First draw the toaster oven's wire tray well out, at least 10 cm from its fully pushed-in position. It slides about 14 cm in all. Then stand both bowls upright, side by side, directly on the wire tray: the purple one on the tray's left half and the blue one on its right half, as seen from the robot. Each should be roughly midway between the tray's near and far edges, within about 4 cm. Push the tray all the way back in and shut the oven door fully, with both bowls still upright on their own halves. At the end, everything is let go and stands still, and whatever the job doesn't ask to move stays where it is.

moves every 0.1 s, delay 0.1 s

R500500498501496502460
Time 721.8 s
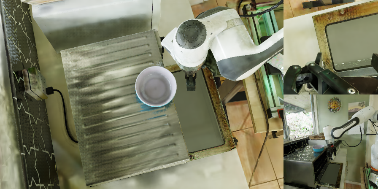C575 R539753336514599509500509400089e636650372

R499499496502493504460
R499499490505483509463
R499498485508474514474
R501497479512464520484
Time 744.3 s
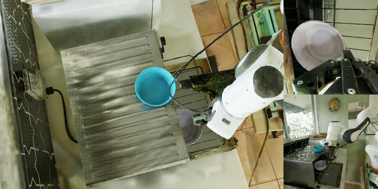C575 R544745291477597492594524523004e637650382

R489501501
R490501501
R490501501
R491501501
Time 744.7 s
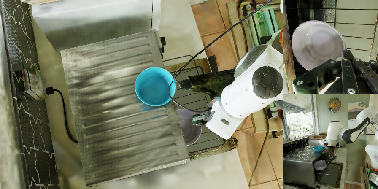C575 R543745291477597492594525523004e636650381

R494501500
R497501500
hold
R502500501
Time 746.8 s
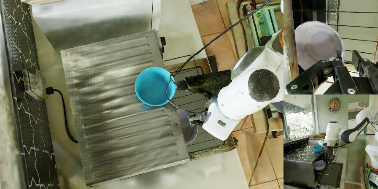C575 R541745291476597494594524524026e636650379

hold
hold
R502493500
R504486501
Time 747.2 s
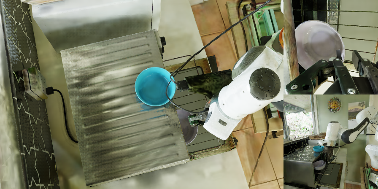C575 R541745291476597494594525524026e636650380

R506467505
R508451510
R500433521501501500500
R492421530501500501500
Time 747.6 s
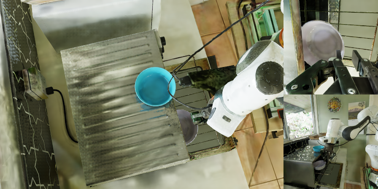C575 R542737292475596492594526523026e638650384

R476426541
R463437550
R453461552
R449480549502499498500
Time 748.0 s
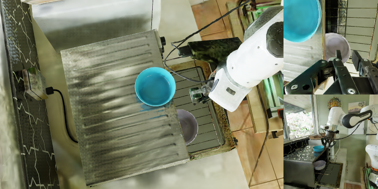C575 R536715304472596491593530522026e643651391

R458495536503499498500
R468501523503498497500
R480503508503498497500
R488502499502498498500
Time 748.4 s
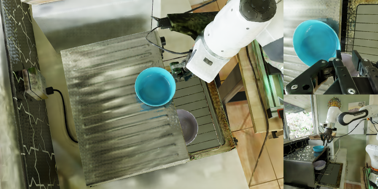C575 R525712317471595492593530521026e642651392

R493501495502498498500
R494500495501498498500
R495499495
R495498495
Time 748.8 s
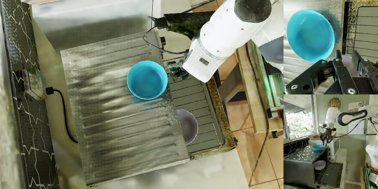C575 R523713317471596493593529522026e641651391

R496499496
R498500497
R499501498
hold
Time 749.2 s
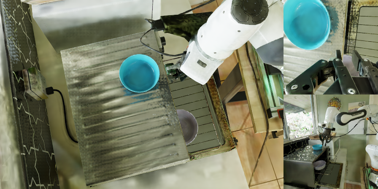C575 R522712316472596493593529524026e640651389

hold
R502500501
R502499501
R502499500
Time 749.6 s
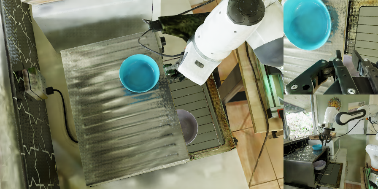C575 R522712316473596493593528523026e639651388

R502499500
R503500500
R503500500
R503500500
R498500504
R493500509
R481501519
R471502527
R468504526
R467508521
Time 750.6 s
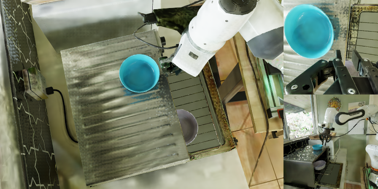C575 R518712322474596493593527524026e638651389

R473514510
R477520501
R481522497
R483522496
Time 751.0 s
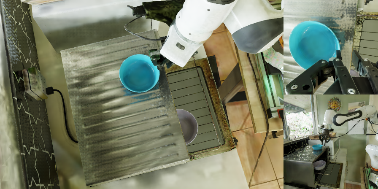C575 R513715327475597493594526523026e636651388

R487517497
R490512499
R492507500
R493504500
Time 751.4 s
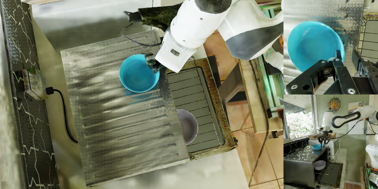C575 R511719326475597494594526524026e634651385

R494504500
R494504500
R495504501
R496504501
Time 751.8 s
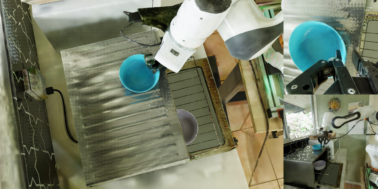C575 R510720326474596493593527524026e634651385

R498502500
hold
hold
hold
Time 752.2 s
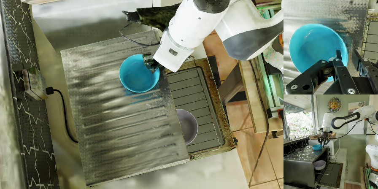C575 R509721326473596493593528523026e634651385

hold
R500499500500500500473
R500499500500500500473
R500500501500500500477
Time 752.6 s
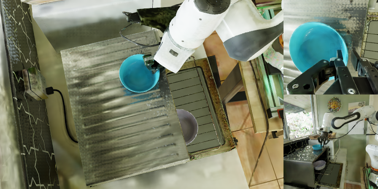C575 R509721326473596493593528524018e634651385

R500500500500500500487
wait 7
R502493501
R504487501
R506480502
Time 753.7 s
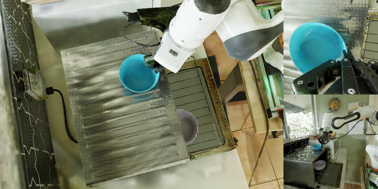C575 R509720326473596493593528524003e634651385

R508475503
R508479504
R507485505
R506492505
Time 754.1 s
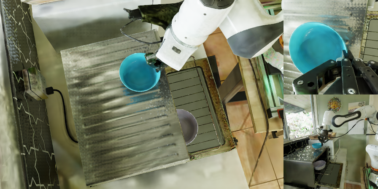C575 R510716325472596492593529524003e635651386

R505495505
R504497505
R503496504
R502496503
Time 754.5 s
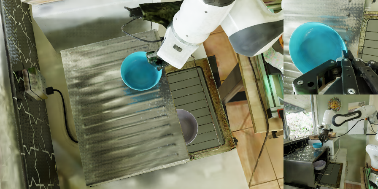C575 R511715326473596492593528524003e635651386

R501497502
hold
hold
hold
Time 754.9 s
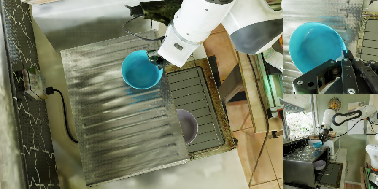C575 R511714326474596492593528524003e635651387

hold
hold
hold
hold
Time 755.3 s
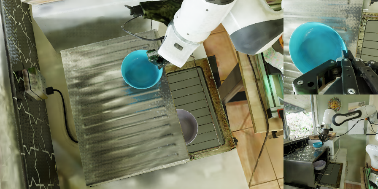C575 R511714326473596493593528524003e635651387

hold
R508501501
R516500502
R538499505500500499496
R557498509
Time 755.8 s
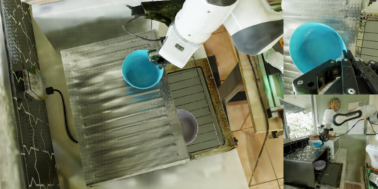C575 R512714327473596494593527524003e637651388

R580497513499500499496
R595497516
R593507517498499499496
R585517516
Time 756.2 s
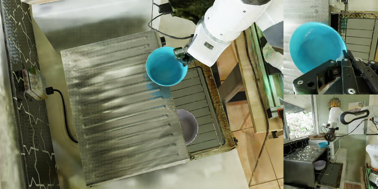C575 R532712329476597496594525523003e647653398

R563541513
R543561508
R520575502
R503582496
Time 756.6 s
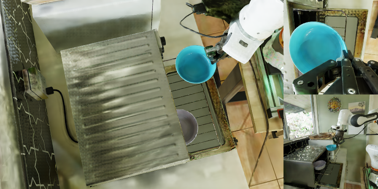C575 R551721332476597496594524524003e659658409

R481569491
R464555488e468482467
R451534486e459479460
R443520486
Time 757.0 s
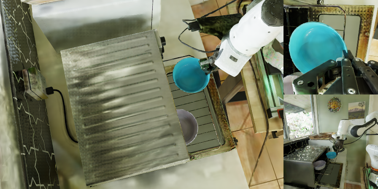C575 R548741330476597495594525523003e657657407

R450513487
R459509489
R473511490
R482512491497498499496
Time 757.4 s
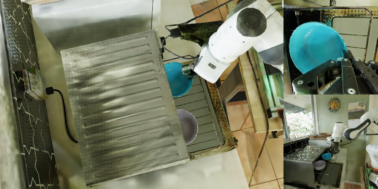C575 R536745329475597497594525523003e648652397

R489509492497498499496
R493506493497498499496
R494502494497498499496
R495501494496498499496
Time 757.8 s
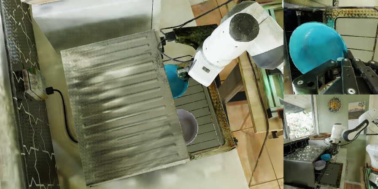C575 R534748328475597497594525523003e645652394

R495501494496498499496
R495501494496498499496
R496501495497498499496
R497501496
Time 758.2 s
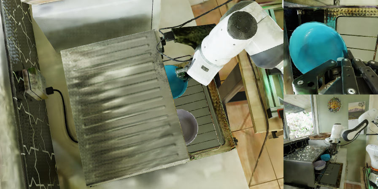C575 R533748327475597495594525523003e645652394

R499500496
R500500497
hold
hold
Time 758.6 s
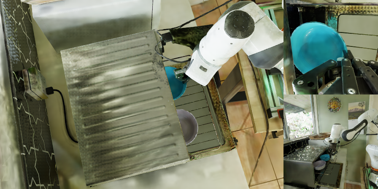C575 R532748326476597493594525524003e644652394

hold
hold
R500500501500500500523
R500500501500500500523
